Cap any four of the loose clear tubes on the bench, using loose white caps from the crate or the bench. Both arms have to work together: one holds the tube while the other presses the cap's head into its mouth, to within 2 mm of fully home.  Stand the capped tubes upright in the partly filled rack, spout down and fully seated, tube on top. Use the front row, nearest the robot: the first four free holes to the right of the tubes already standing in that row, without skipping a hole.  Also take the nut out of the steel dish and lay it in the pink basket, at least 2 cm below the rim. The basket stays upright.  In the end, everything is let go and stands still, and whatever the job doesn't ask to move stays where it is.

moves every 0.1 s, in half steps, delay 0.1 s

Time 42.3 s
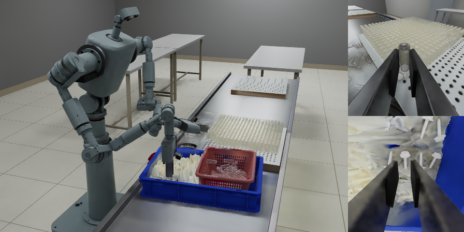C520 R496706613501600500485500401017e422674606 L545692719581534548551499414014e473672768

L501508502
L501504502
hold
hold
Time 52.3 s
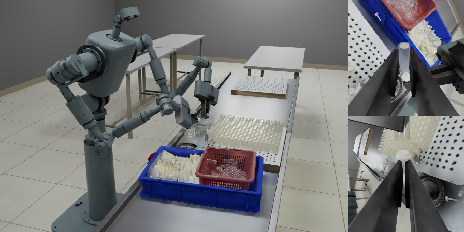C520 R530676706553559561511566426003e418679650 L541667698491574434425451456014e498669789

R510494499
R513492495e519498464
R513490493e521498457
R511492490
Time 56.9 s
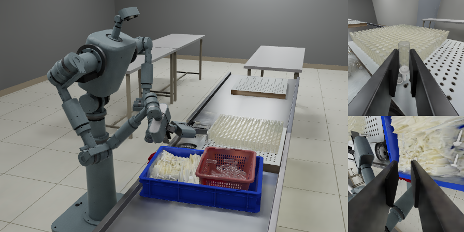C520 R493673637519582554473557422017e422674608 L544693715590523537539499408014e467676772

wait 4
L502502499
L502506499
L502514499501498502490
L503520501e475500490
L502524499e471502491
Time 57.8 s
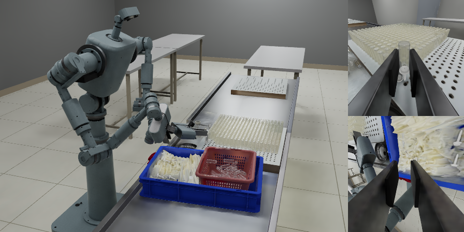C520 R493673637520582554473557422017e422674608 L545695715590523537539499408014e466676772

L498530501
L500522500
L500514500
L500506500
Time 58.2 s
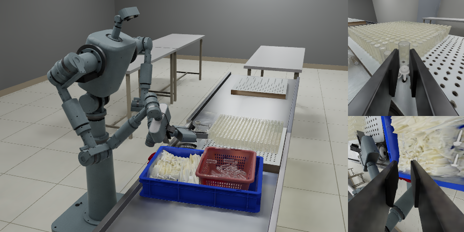C520 R493673637520582554473557422017e422674608 L545700715590523538539500408014e463676771

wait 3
L499504503
L499508503
L498518501
L498526501
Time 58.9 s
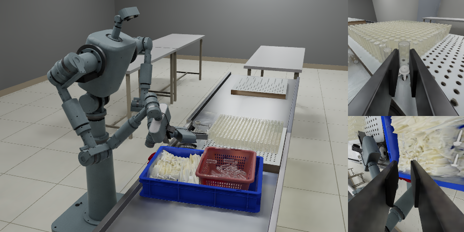C520 R493673637520582554473557422017e422674608 L545702715590523538539500408014e463677771

L499526503
L501524502
L500516500
L498508501e489498493
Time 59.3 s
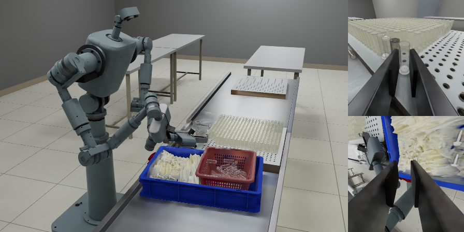C520 R493673637520582554473557422017e422674608 L545707716590523538539500408014e462676771

Le490498495
hold
L499500498502500499514
L497498499502500499505
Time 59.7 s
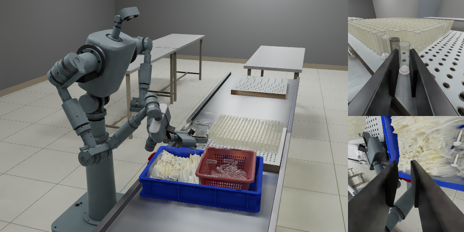C520 R493673637520582554473557422017e422674608 L545707716590523538539500408020e461676771

L488492496501500502504
Re504502511 L480482490499500504500
R506506517496492495500e506502517 L471464491498502518500
R513512536490484491500 L464448494497506529500
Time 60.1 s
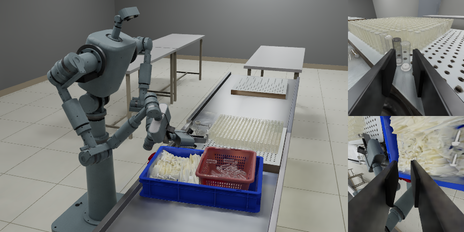C520 R493673638520582553475557421017e423674610 L541703714588529538538503408024e460677772

R520528567480468486506 L482450528494510542500
R527538594474454480506 L502460561492512556500
R532542609471448478505 L523468589491516558500
R534542613470446481500e540494552 L533474601489520559500
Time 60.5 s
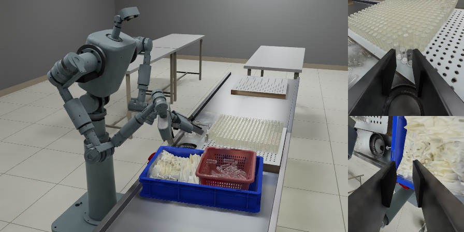C520 R499681656517588544508543410025e427674615 L540694725574562527525512404024e461680779

R534542613471442483506e547488562 L538478607487520558500e570504554
R535542617471442483505 L539474605484522557500e597494546
R534542615471442485506 L544468601482524551500
R534540615473440488500 L541470598481522549500
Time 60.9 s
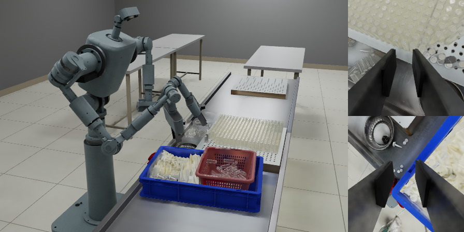C520 R506691680513595530551520416034e436670627 L546690747542590508502508400024e473680789

R536546613474444492500e547472591 L530478572487516534500e575478526
R535552611476446493500e535474606 L522484545490508520500e560484532
R527558607482456496500 L513492525497504510500
R526564593484464497500 L507496508
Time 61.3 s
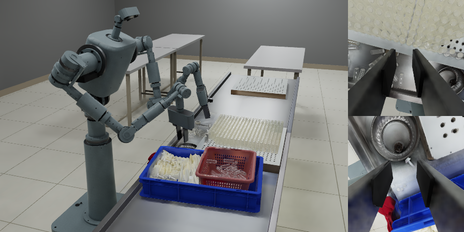C520 R514702703509598518580504440036e445665642 L551687758525597498492500400024e484677793

R518564562489474500500
R510556539494484500500e490500555
R502540518496492499500e479508543 Le510500518
R495524510 Le511500519
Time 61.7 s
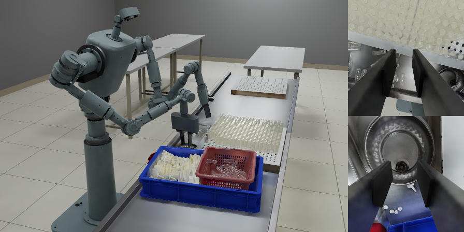C520 R517715712507599513587500451036e446663651 L551687758525597498492500400024e485677793

R499510503
hold
hold
hold
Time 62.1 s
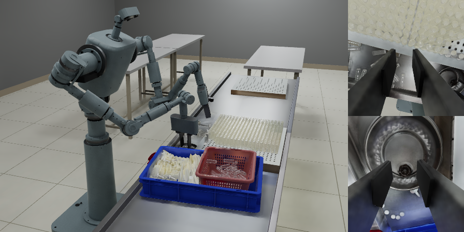C520 R517716712507599513587500452036e445663652 L551687758525597498492500400024e486677795

hold
hold
hold
hold
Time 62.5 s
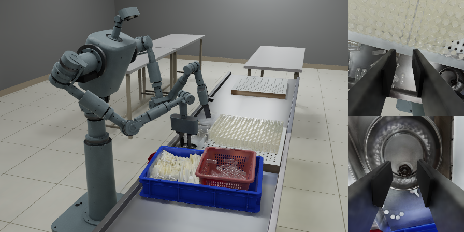C520 R517716712508599512588499452036e445663653 L551687758525597498492500400024e486677795

R500504500500504500500
R500508500500508500500
R500516500501512502500
R501522502501514502500
R499522503500512500505e480510522
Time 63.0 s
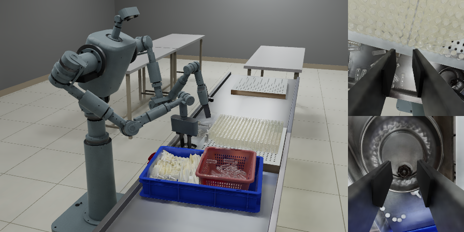C520 R517719712508599512584500445036e443664654 L551687758525597498492500400024e487677795

R498520501500506500505e480510522
R497518503
R500516500
R500510500
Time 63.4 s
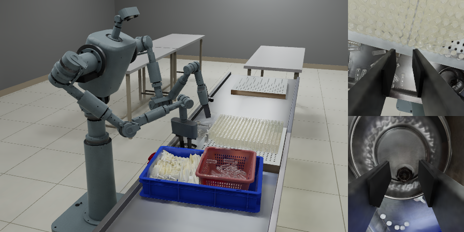C520 R517722712508599512582500443040e441665656 L551687758525597498492500400024e487677795

R500508500
R500504500500500500460
R498502501500500500460
R500500500500500500477
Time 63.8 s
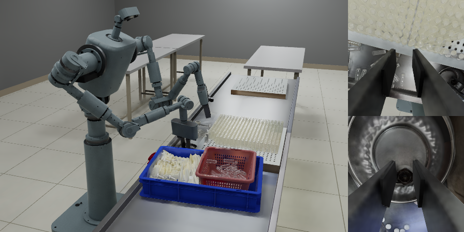C520 R517723713508599512582500442022e441666656 L551687758525597498492500400024e487677795

R500500500500502500479
R500500500500502500479
R500500500500500500479
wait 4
R500488500
R500478500
R507454489499504498490
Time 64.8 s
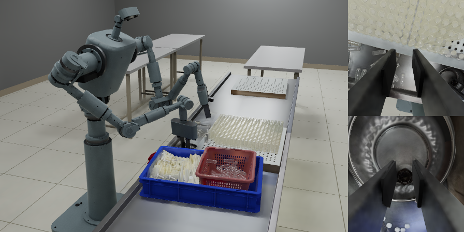C520 R517722712508599511582500443022e441665656 L551687758525597498492500400024e487677795

R512434479499510498490
R526418453500522494490
R535412432499530492490
R543412417499536492490e516488486
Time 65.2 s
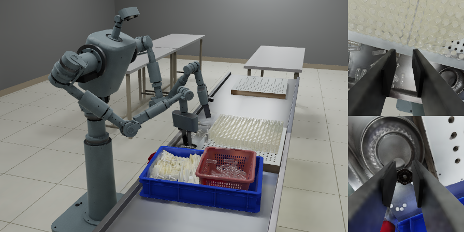C520 R521705704513599510572497431022e444663654 L551687758525597498492500400024e487677795

R546410414499538490490e519486489
R545420410500538489490
R547430405502538489490
R551458393502540489490
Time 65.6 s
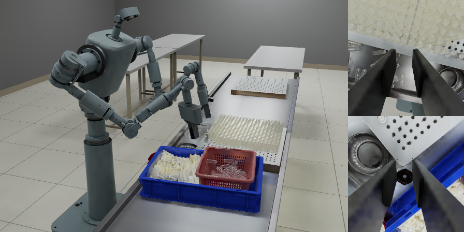C520 R530688685522597505549493413022e448661648 L551687758525597498492500400024e487677795

R555478385504538488490
R555490379504538488490
R557496378504538488490e498504471
R557498378506538487490e498502477
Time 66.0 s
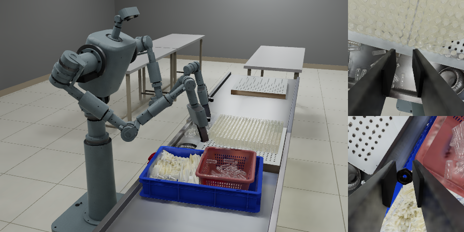C520 R543685660532595499522492403022e449660640 L551687758525597498492500400024e487677795

R553498381509538488490
R550502385507534489490
R548506390507532489490
R540524409506522492490
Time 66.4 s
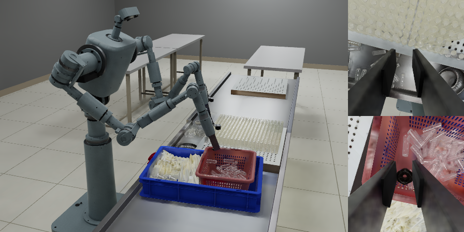C520 R554686636540592496495497400022e449660634 L551687758525597498492500400024e487677795

R532542427504514494490e493506492
R522552443501508497490e492506501
R516556456502504499490
R513542470
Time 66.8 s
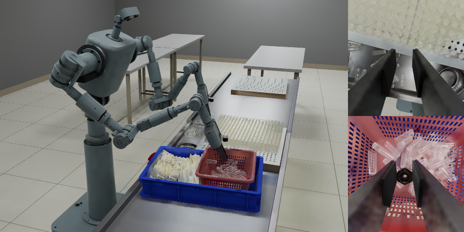C520 R560695623543590495489500401022e449661631 L551687758525597498492500400024e487677795

R508528480
R503512490
R499502498e501500508
Re501500510
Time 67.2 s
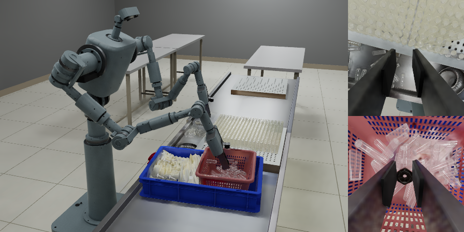C520 R561699619542590494488499401022e448661630 L551687758525597498492500400024e487677795

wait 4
R500502500
R500504500
R500504500
R500504500
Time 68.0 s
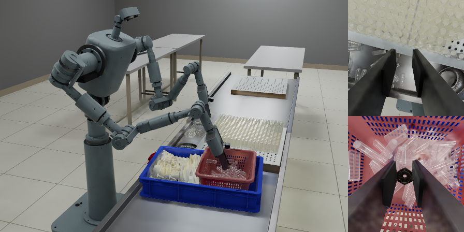C520 R561699620542590495487500401022e448661631 L551687758525597498492500400024e487677795

R499504498
R500504500e501500515
R500506500e500500517
R501506504
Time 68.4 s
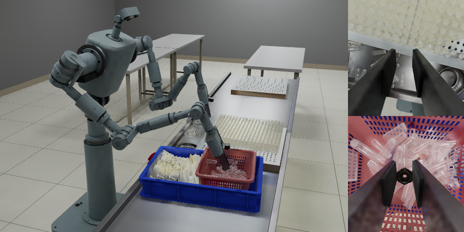C520 R561700620542590494488500401022e448661632 L551687758525597498492500400024e487677795

R500504500
R500500500
hold
hold
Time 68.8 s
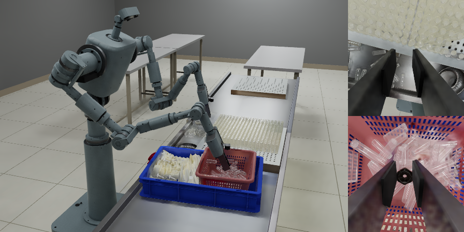C520 R562700620543590494488500401022e448661633 L551687758525597498492500400024e487677795

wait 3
R500500500500500500514
R500498500
R500494500
R500490500500500500495
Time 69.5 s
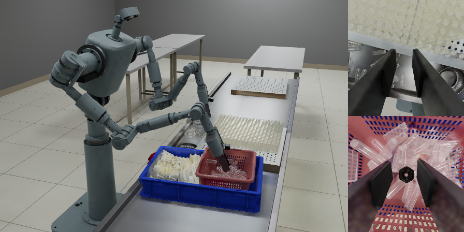C520 R561700620542590494488500401036e448661633 L551687758525597498492500400024e487677795

R496466499499500496500
R492444501499500492500
R486422503499500485500
R480408503498500482500
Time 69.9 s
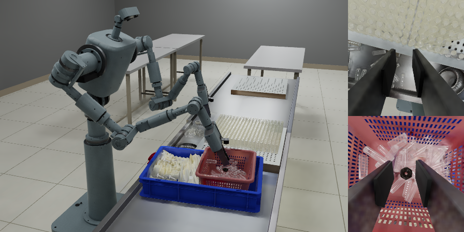C520 R560689620548588494488500401032e447662633 L551687758525597498492500400024e487677795

R484428502497500486500
R489452500499500490500
R494478500e495504510
R498496501e498502511
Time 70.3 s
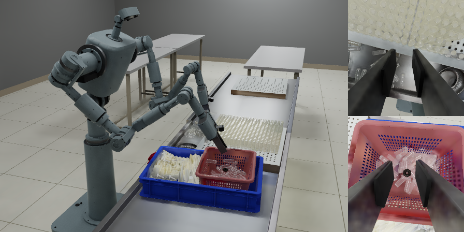C520 R557677620555583493488499401032e445664634 L551687758525597498492500400024e487677795

hold
hold
hold
hold
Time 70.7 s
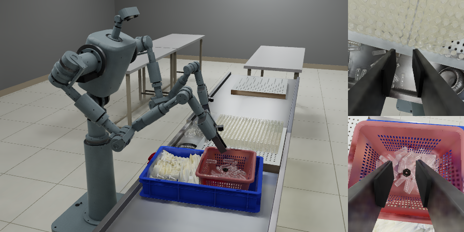C520 R557677620555584493488500401032e445664635 L551687758525597498492500400024e487677795

hold
hold
hold
hold
